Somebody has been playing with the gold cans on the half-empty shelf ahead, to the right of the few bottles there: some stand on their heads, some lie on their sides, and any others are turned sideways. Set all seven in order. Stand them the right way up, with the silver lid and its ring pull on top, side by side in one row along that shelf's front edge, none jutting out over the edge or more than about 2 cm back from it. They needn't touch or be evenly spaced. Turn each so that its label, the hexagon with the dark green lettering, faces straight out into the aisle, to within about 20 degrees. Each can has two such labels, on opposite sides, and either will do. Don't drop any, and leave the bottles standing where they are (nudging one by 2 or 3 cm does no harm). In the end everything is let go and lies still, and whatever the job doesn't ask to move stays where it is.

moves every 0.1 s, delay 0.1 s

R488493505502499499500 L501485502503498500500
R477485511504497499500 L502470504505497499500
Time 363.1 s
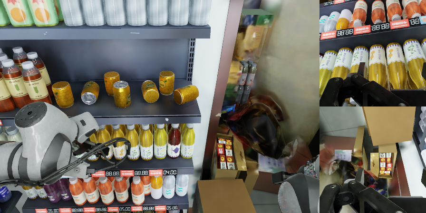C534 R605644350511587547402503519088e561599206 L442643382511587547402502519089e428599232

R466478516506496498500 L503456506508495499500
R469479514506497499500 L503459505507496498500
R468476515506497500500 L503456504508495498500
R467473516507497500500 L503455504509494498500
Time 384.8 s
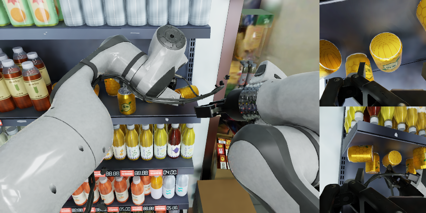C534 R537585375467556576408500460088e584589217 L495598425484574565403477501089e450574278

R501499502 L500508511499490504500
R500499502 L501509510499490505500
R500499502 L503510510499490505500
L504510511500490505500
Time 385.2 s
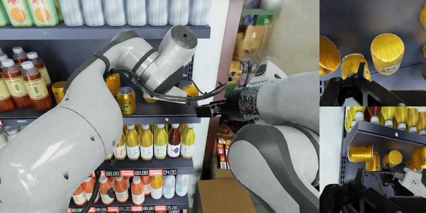C534 R537585375467556576408500460088e584588217 L496600426476574562403476491089e452574283

L503509511500493504500
L501507510500496503500
L498505508500498503500
L496503507500499504500
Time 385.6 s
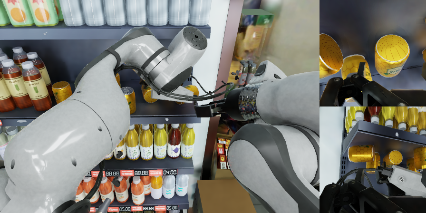C534 R537585375467556576408500460088e584588218 L497601428471575560404476484089e453573288

L496503505500500504500
L497504504500500504500
L498504504500500503500
L499503503
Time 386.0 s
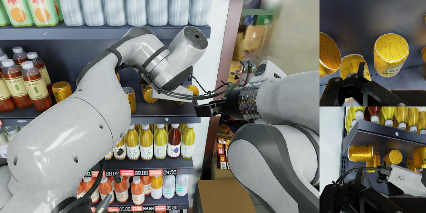C534 R537585375467556576408500460088e584588218 L497601429469574560405474484089e453573289

L499502502
hold
hold
hold
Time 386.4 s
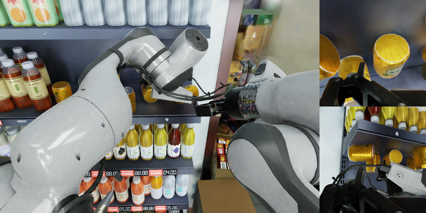C534 R537585375467556576408500460088e584588218 L496602429468574559405473484089e453573290

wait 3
L494511508
L489521516
L487526520
L487530524
L490528523
L493522518
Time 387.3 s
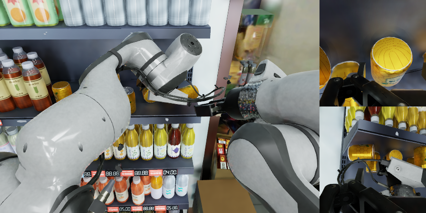C534 R537585375467556576408500460088e584588218 L493607433467574558406472483089e453573293

L496515513
L497511509
L499506506
L499504504
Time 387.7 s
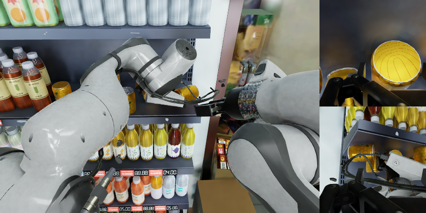C534 R537585375467556576408500460088e584588218 L491613437467575558406472483089e452573296

L499503503
L499503503
L499503503
L499504503
L499503502502501500460
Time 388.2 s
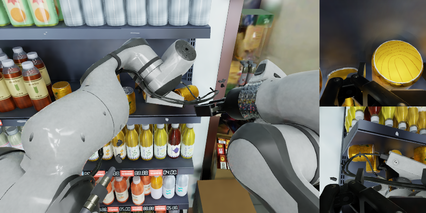C534 R537585375467556576408500460088e584588218 L491613438468575558405472483089e452573296

L499502500502500500460
L499500498501500500460
L499499497501500500460
L500494495500500500460
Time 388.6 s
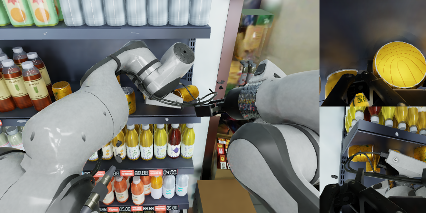C534 R537585375467556576408500460088e584588218 L491614439468574559405473484066e452573296

L501490493500500500460
L503484492500500500460
L504480491500500500460
L504482491
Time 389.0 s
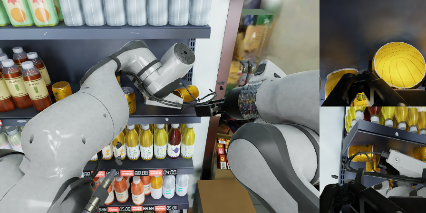C534 R537585375467556576408500460088e584588218 L491613439468573560405473483065e452573295

L503486493
L502489495
L501492496
L501493497497500499490
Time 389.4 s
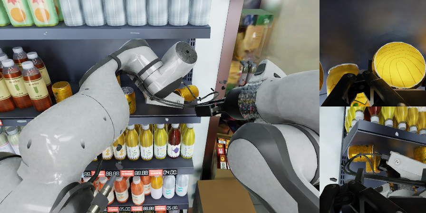C534 R537585375467556576408500460088e584588218 L491611437468572562405472483065e452573293

L502493497497500499490
L502494497
L503495498
L502498500
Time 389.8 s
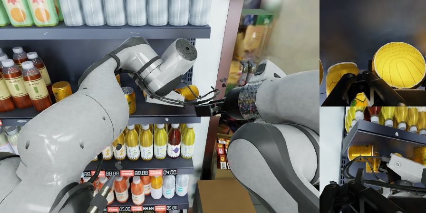C534 R537585375467556576408500460088e584588218 L491610437468573560405473483065e452573293

hold
L501502502
L501502502
L501502502
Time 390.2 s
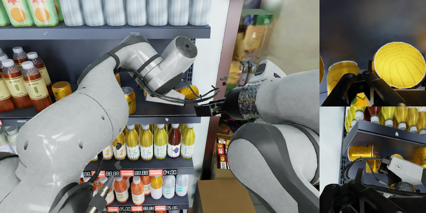C534 R537585375467556576408500460088e584588218 L491609436468574560405473484065e452573293

L501501502
hold
hold
hold
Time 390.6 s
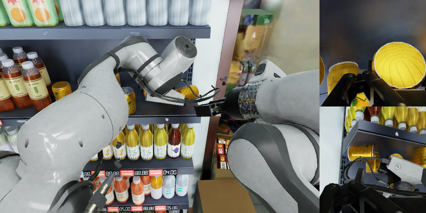C534 R537585375467556576408500460088e584588218 L491609437469574559405473484065e452573294

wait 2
R501500508498497505500 L504496492503507502490
R501499517496494509500 L507491485506515504490
R501499525494491512500 L510488478509521505490
R498498532492489514500 L507486472511524506490
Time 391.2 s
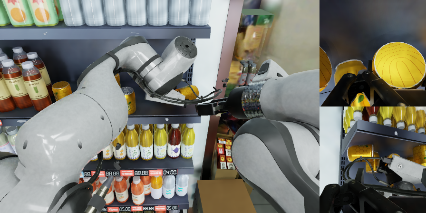C534 R538585376463556574409495459088e585587219 L494608436473573563404472492065e452573291

R494499527487500522500 L505487468512524506490
R492499521482512529500 L504489467513524506490
R492499513478522534500 L504492469514524505490
R493499507475528537500 L505494471514525504490
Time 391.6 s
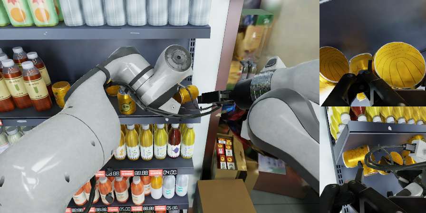C534 R538585382452556568412469463088e588583226 L500602431487565575407466513065e450574279

R496500505474531538500 L506496472513525504490
R498500504473532538500 L506497473513525504490
R497500515477519531500 L507496475513525504490
R496500526481506525500 L509496475512525504490
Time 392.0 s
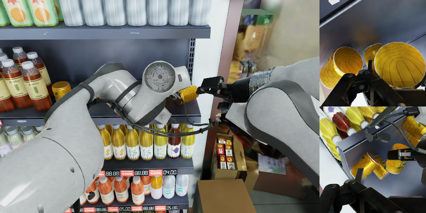C534 R536584382450555567425434499088e584582227 L504599425504555584415458531065e445576270

R493499538485497521500 L510496476512526503490
R490499547487494520500 L511495476512526503490
R485500550489492518500 L511495477511525502490
R483500547491491516500 L510495478510522501490
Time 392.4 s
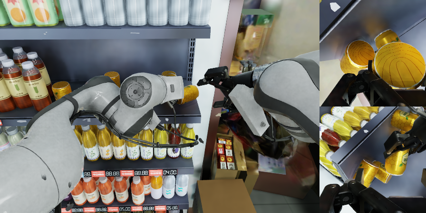C534 R535583389438553559441420510088e584579236 L508597421523546586428450547065e437576267

R484501542492492513500 L509495479508519500490
R488500531494494508500 L506497483506513499490
R490500525495495506500 L505497484505511498490
R490500521496495505500 L505497485505509498490
